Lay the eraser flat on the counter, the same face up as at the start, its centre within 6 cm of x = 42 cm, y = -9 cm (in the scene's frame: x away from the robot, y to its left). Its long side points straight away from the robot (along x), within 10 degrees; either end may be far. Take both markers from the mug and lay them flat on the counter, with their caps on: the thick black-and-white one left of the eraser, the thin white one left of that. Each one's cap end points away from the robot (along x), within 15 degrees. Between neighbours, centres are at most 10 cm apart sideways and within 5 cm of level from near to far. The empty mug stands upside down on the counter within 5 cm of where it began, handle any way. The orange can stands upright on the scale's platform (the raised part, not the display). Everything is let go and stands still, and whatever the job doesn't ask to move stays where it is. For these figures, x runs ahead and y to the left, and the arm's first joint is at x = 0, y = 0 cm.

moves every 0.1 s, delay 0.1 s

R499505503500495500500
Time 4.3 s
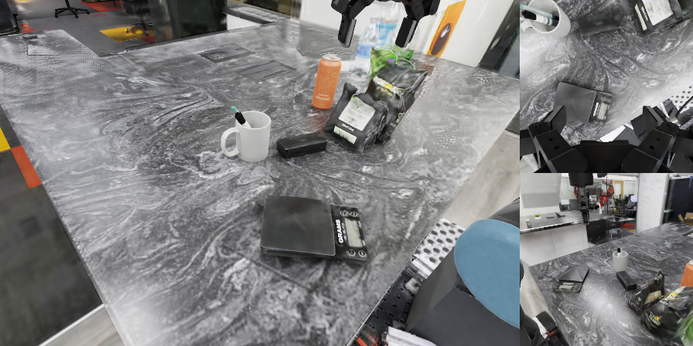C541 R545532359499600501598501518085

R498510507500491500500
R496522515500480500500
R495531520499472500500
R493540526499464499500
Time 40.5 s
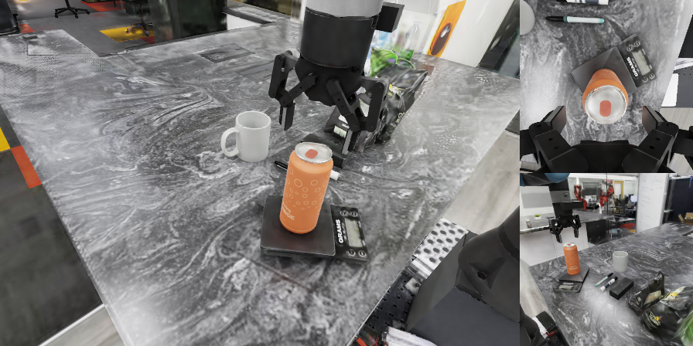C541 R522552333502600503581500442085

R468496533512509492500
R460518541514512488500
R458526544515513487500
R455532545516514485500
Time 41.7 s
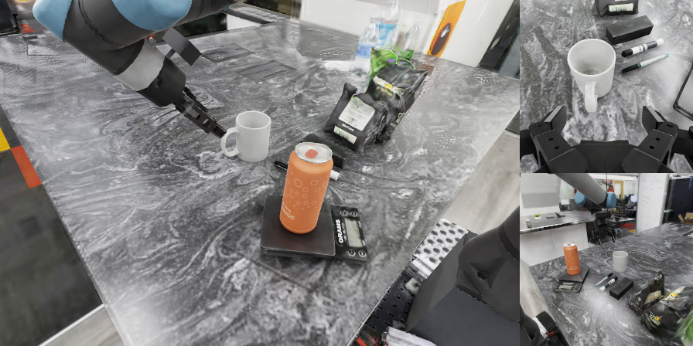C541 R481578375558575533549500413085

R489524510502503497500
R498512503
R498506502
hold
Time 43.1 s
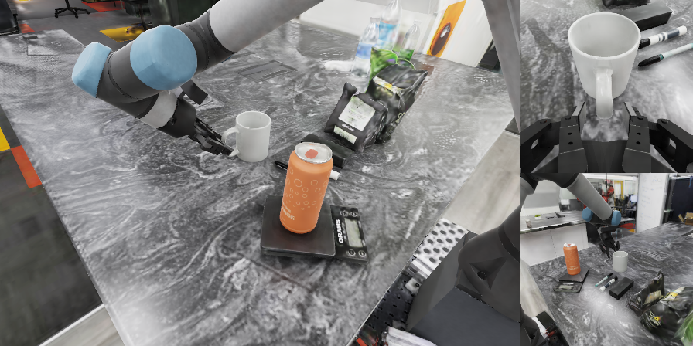C541 R486596383562571535548500412042

R503501502
R500497500
R500498500
R501498500
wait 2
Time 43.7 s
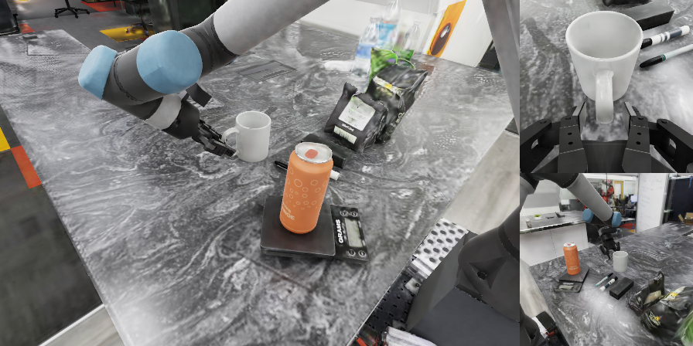C541 R487596383562571535548501412042

hold
hold
R500499500500500500460
R500499500500500500460
R500499500500500500460
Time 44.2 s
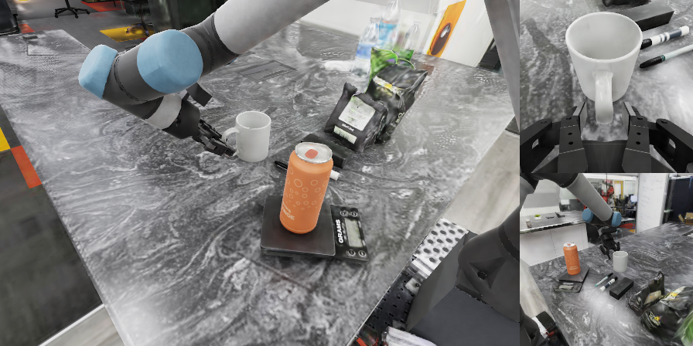C541 R487596383562571535548501412034

R500499500500500500475
R501496501497500504483
R503492502495500507483
R508483505491500516483
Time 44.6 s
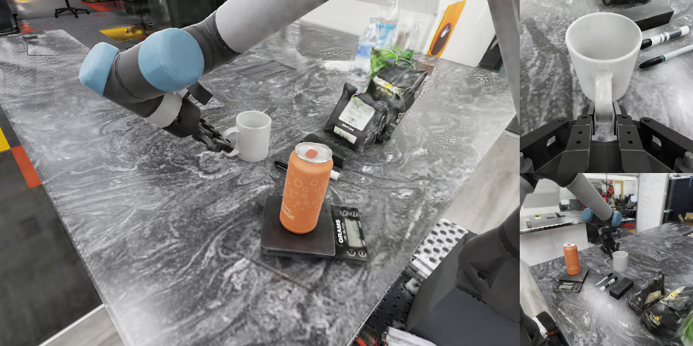C541 R488596383560573533548500412017

R512477506488500522490
R516472509485500528490
R518472511483499530490
R518476511484499528490
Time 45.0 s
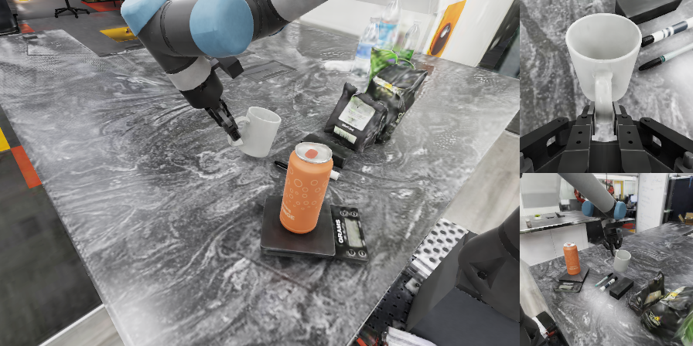C541 R492588386537590521548500412017

R516479509486498525490
R509486505489497519490
R505489502491496516490
R501490500490494516490
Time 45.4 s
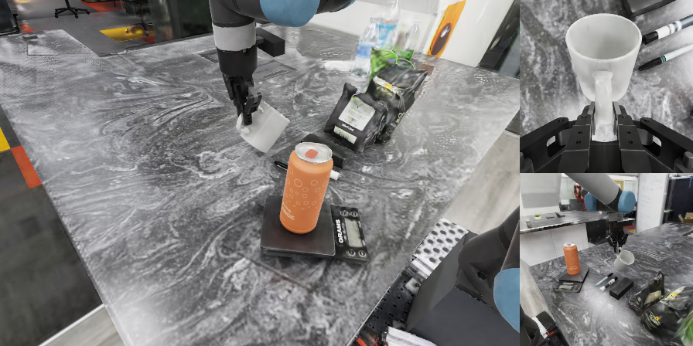C541 R497581388508600505551500414017

R501488499488493519490
R500490499487492520490
R499492499487493519490
R499495499489495515490
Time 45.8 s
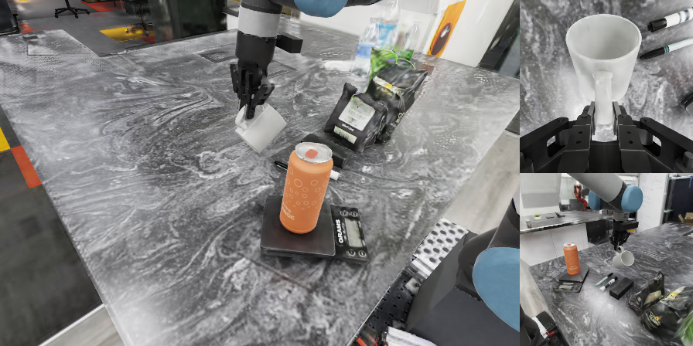C541 R497577388486599490558500418017

R500496499490496513490
R500498498492497510490
R500499499493497509490
R499499499493498509490
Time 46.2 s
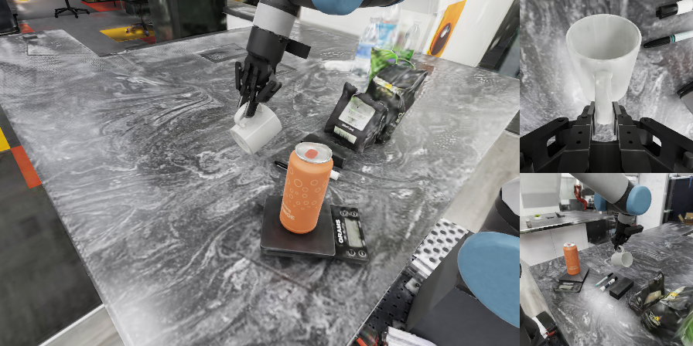C541 R497576388470593477562500422017

R500500499492498510490
R500502499491498510490
R500504499491498509490
R499506498488498512490
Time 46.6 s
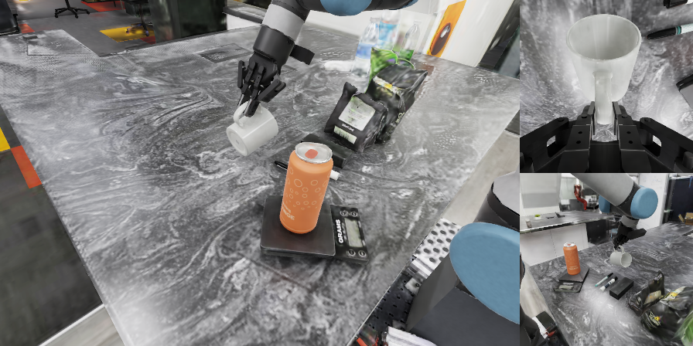C541 R497575388460586467564501423017

R499507498486497516490
R500510499487498514490
R500512499490499510490
R500509499495500504490
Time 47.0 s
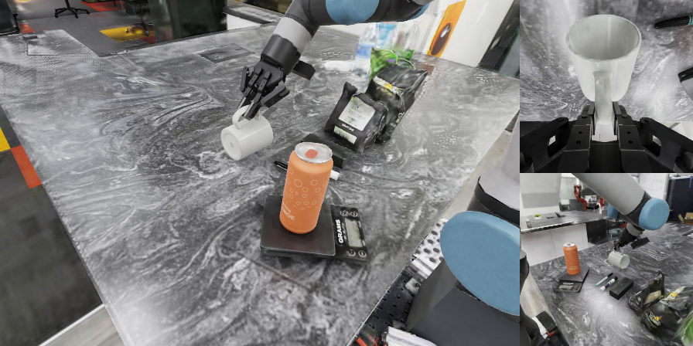C541 R497577387449574456566501425017

R500505499497500502490
R500502499
R500502499
R499502500
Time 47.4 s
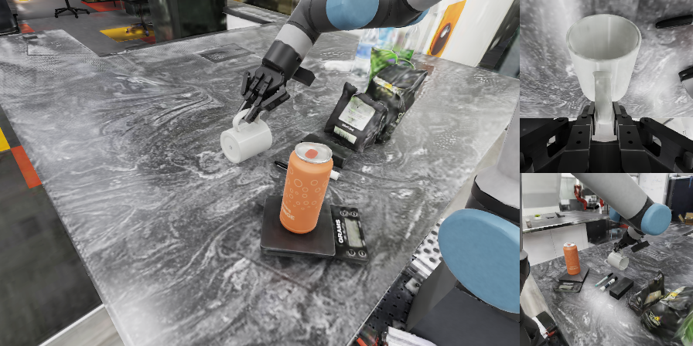C541 R497578387447571453566500425017

R499502500
hold
hold
hold
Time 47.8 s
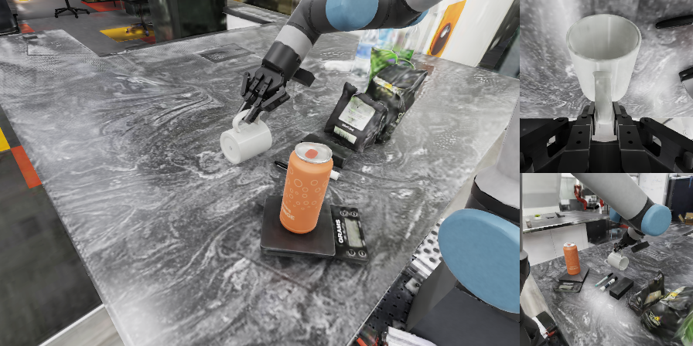C541 R497579387447571453566500425017

R500500500500500500514
R500499500500500500511
R500500501504500496511
R500501501508500492500
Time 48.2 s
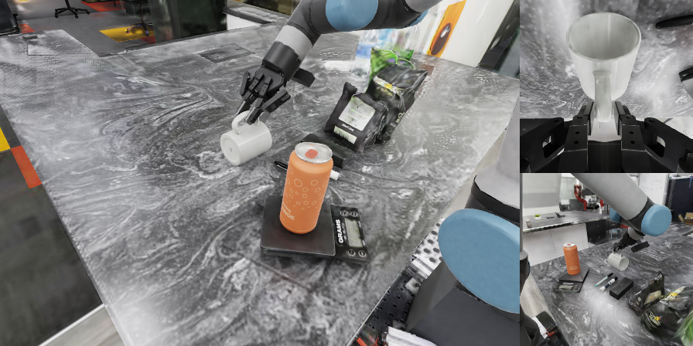C541 R497579387447571453566500425027

R501501501517500482500
R502501501523500475500
R503500501529500467500
R503500503532500465500
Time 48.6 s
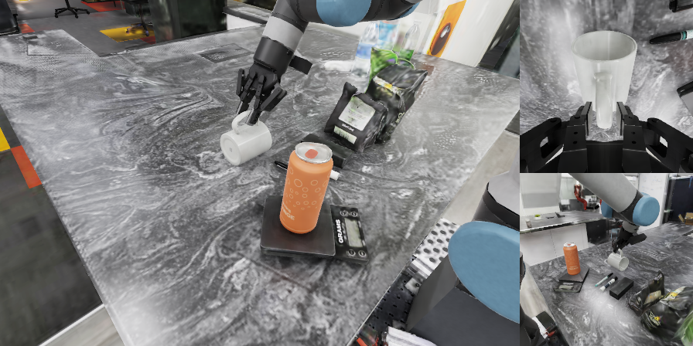C541 R497580387467589470566500425028

R502499503534500463500
R502498503534500463500
R502498503533500464500
R503498503533500464500
